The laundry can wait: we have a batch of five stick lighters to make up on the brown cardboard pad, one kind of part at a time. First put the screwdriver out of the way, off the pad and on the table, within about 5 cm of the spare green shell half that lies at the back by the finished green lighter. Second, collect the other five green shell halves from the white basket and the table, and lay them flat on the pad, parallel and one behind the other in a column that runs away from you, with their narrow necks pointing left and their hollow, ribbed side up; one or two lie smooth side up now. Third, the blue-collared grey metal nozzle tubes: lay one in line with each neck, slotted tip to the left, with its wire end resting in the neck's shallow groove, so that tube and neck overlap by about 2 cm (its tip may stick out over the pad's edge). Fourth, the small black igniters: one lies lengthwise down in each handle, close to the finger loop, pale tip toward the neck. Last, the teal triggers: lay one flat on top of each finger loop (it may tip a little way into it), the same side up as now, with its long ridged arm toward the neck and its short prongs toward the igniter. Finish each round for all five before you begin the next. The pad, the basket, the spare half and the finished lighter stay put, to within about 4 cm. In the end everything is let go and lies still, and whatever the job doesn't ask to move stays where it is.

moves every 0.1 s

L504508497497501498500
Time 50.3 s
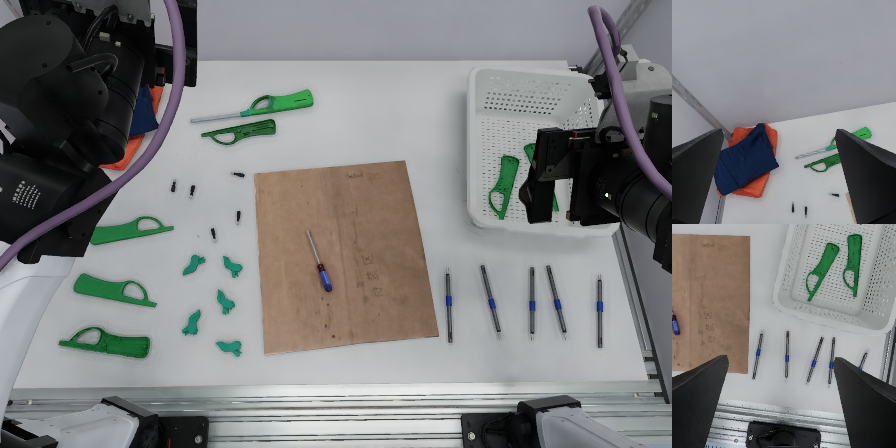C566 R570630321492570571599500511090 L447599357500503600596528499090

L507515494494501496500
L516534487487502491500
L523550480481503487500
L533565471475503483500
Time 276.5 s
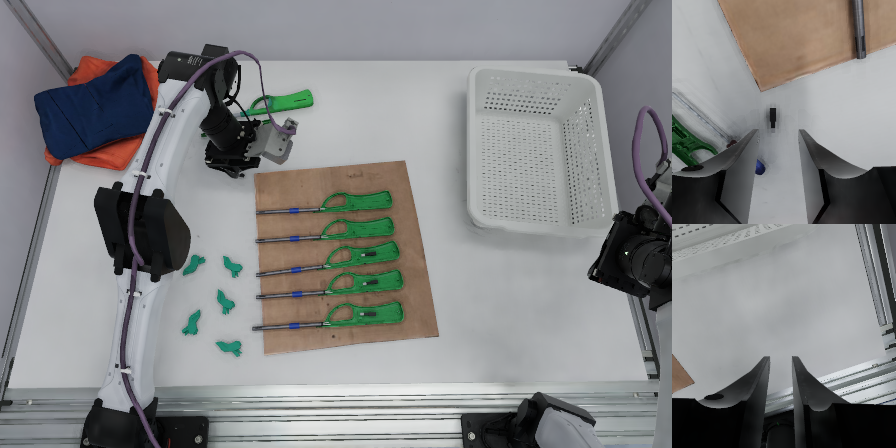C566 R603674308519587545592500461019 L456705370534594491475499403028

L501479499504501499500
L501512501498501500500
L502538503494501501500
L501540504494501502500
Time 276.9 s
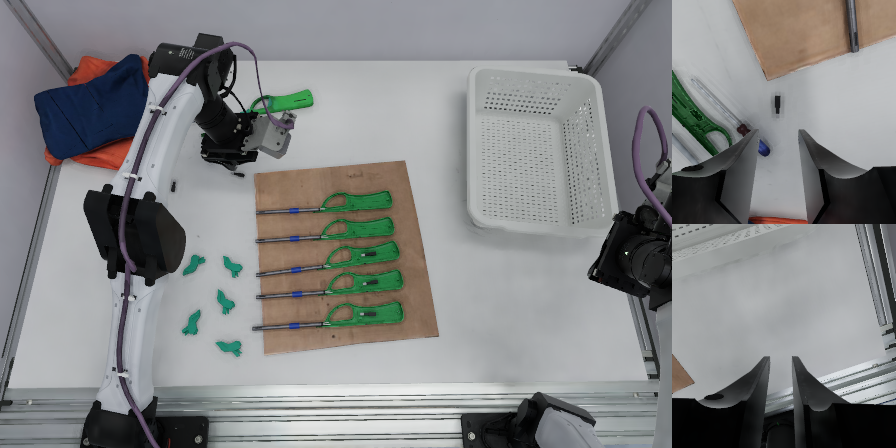C566 R603674308519587545592500461019 L456701370534594494475503403028

L501536502494501501500
L501522503
L501510503
L501507502
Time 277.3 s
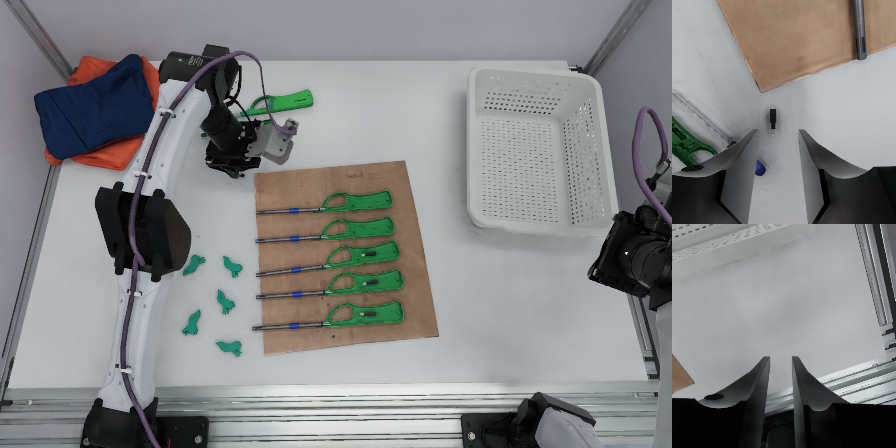C566 R603674308519587545592500461019 L456708370533594489475498403028

L501507502
L501508502
L501508501
L501508500
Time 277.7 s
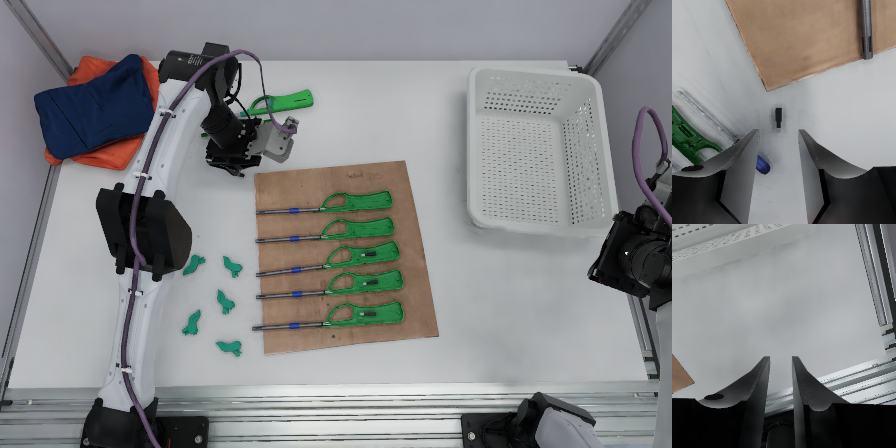C566 R603674308519587545592500461019 L456708371534594491475499403028

L500508498
L500507498
L500505498
hold
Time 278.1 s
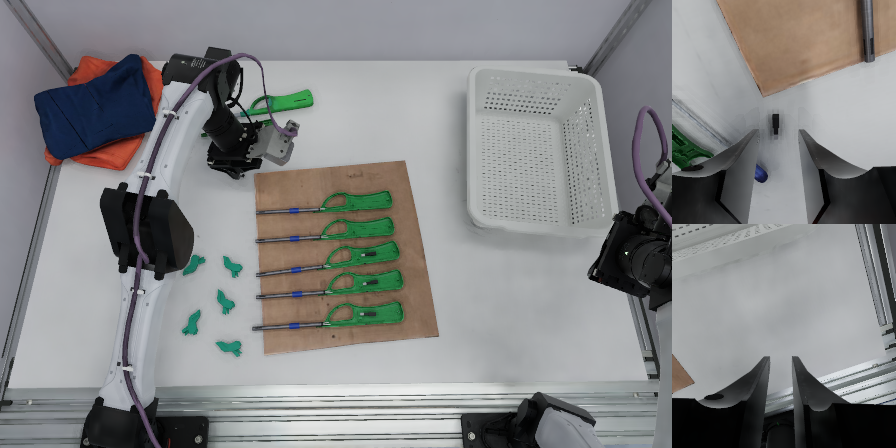C566 R603674308519587545592500461019 L456711371533594488475497403028

L500498499
L500497500
L500496500
L501496501
L501496501
L500488501502499500500
L501480501503499499500
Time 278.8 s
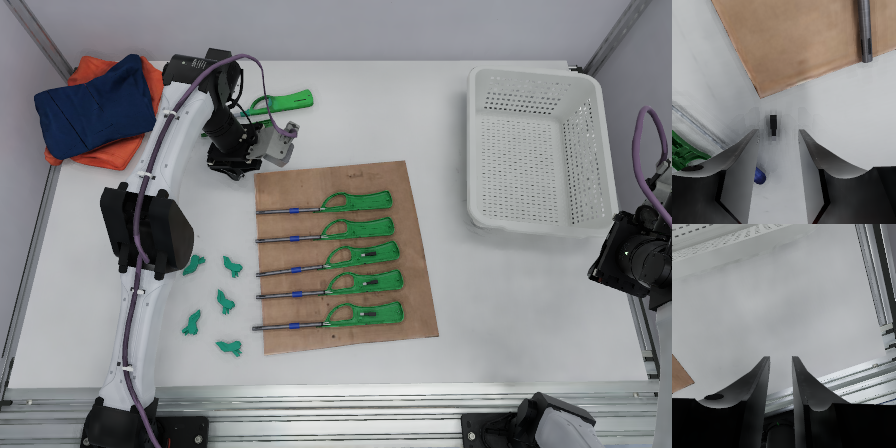C566 R603674308519587545592500461019 L456711370533594487474496403028

L500463501506499499500
L500447502509499498500
L498444499510499498500
L496443496510499498500
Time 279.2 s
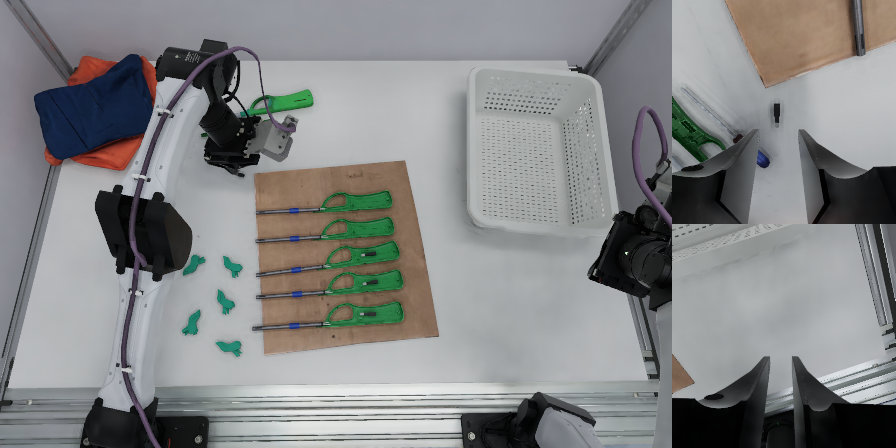C566 R603674308519587545592500461019 L456703370534594491474500403028

L496478498504499499500
L498517505499499500500
L499539509496499501500
L499547508494499502500
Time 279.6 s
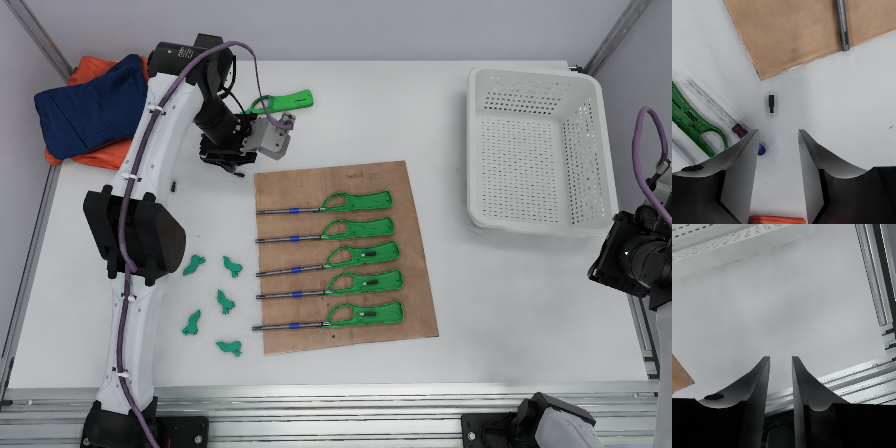C566 R603674308519587545592500461019 L455703368533594490474499403028

L499537508496499501500
L499519510
L499505510
L499501510503499499500
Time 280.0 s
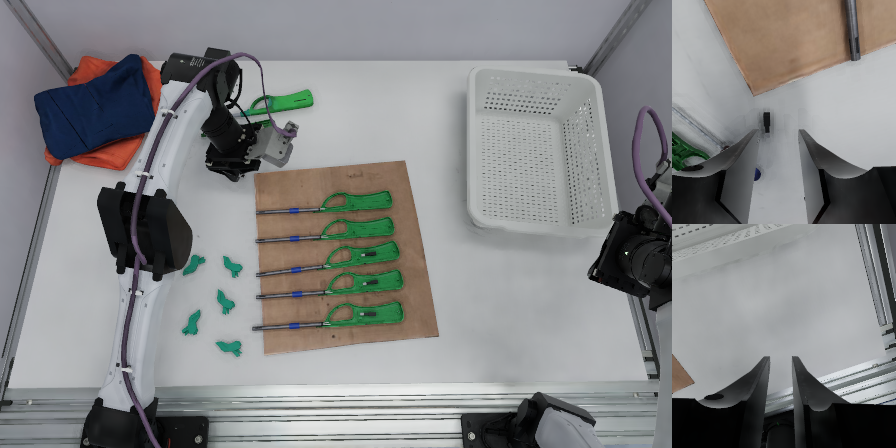C566 R603674308519587545592500461019 L456710369533594487474495404028

L499502509
L499502508
L497506503
L497508501
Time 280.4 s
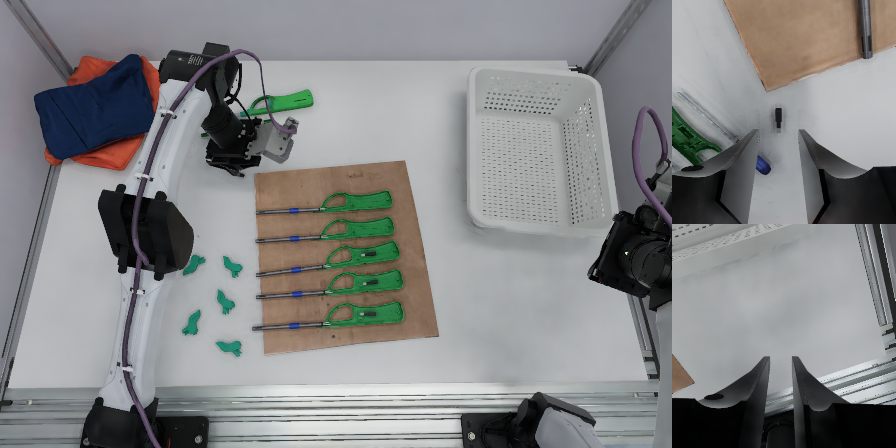C566 R603674308519587545592500461019 L456708371533594490474499403028

L497508499
L499504499
hold
hold
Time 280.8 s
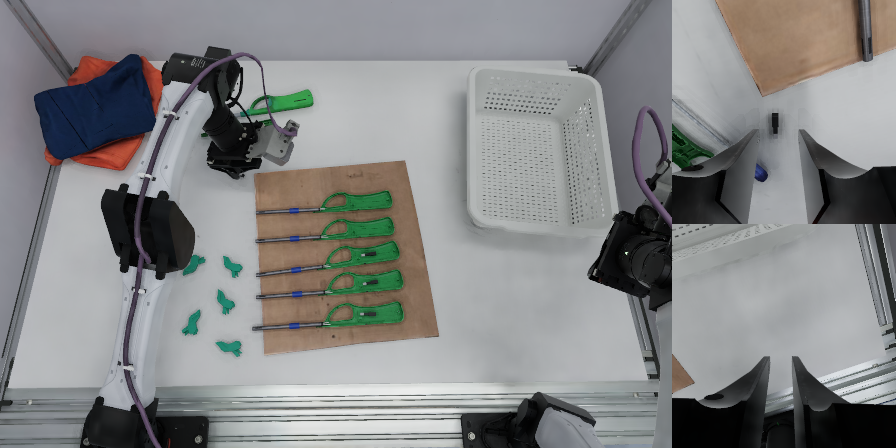C566 R603674308519587545592500461019 L456710370533594488474497403028

hold
L500498501
L500497502
L500495503
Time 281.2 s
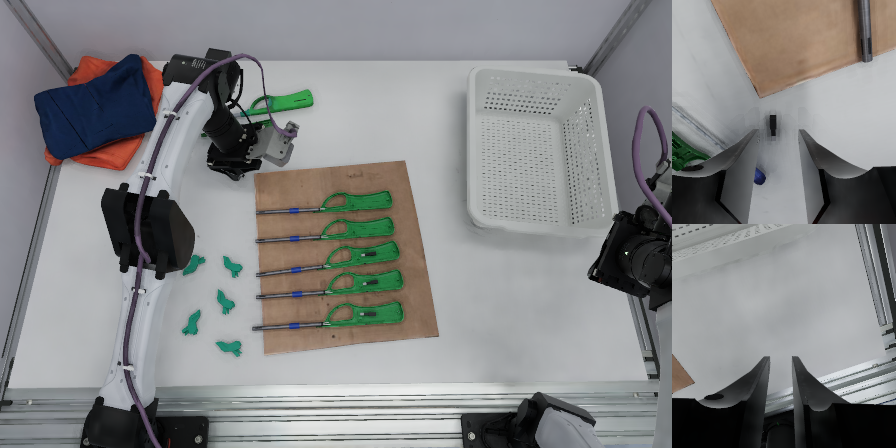C566 R603674308519587545592500461019 L456711370533594487474496403028

L500496502
L501495502
L501495502
L501495501
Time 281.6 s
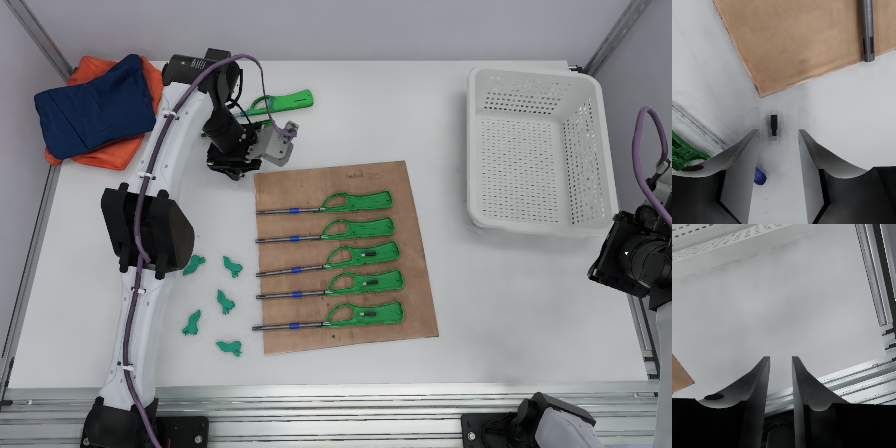C566 R603674308519587545592500461019 L456712370533594487474496403028

L501495501
L501495501
L500496501
L500496500
L500500498
L499501497
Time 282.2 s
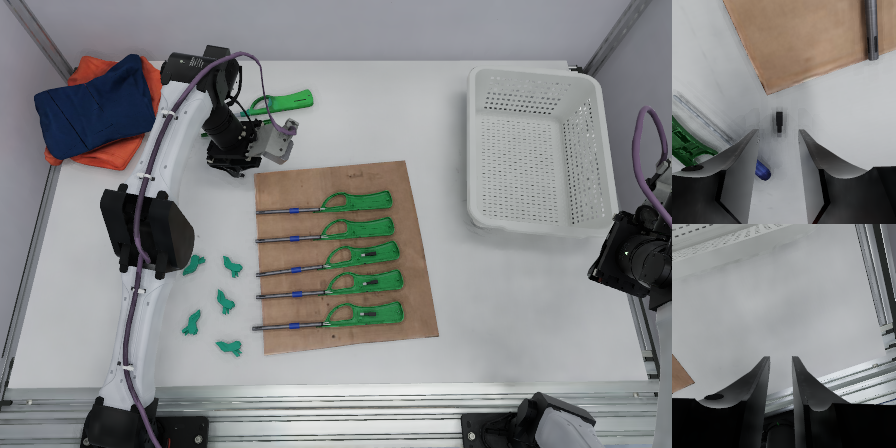C566 R603674308519587545592500461019 L456710371534594489474498403028

L499501497
L499494497500500501500
L499487498501500500500
L500479499503500500500
L500472499505500499500
